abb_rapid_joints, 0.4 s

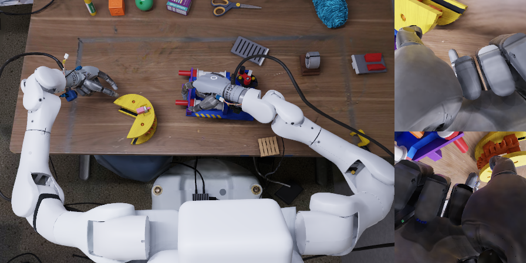R joints -30 -52 -52 -124 -12 -10 22, 429 72 154, -19 48 -86, -93 -36 0, 29, tips -57 -149 229, -55 -185 229, -25 -142 130, -7 -151 124, 12 -154 121. L joints 43 56 10 -87 3 18 -60, 496 331 97, -42 -62 -66, 69 25 -68, 52, tips -58 135 229, -60 199 228, -20 146 129, -1 148 123, 18 153 118. Camera -14 54 1279, 29 -1 -96, -2 -100 0
T_ROB_R: MoveAbsJ [-30.0,-52.0,-51.7,-124.5,-11.9,-9.8,21.9], vmax, fine, tool0;
T_ROB_R: g_MoveTo 29.2;
T_ROB_R: Set_thumb [-57.2,-148.7,229.5];
T_ROB_R: Set_index [-55.2,-185.1,229.2];
T_ROB_R: Set_middle [-25.3,-141.9,130.5];
T_ROB_R: Set_ring [-7.0,-150.5,123.6];
T_ROB_R: Set_little [12.2,-154.5,120.9];
T_ROB_L: MoveAbsJ [42.7,56.0,10.2,-87.0,3.0,18.4,-60.5], vmax, fine, tool0;
T_ROB_L: g_MoveTo 52.5;
T_ROB_L: Set_thumb [-57.8,135.2,228.6];
T_ROB_L: Set_index [-59.5,199.5,228.5];
T_ROB_L: Set_middle [-20.4,145.6,129.1];
T_ROB_L: Set_ring [-1.0,148.5,123.3];
T_ROB_L: Set_little [18.1,153.2,118.4];

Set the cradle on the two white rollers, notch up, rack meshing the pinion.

T_ROB_R: g_MoveTo 31.7;
T_ROB_R: Set_thumb [-56.8,-149.6,229.2];
T_ROB_R: Set_index [-55.1,-184.7,229.1];
T_ROB_L: MoveAbsJ [42.1,55.9,11.0,-82.4,-2.6,30.0,-64.3], vmax, fine, tool0;
T_ROB_L: g_MoveTo 51.5;
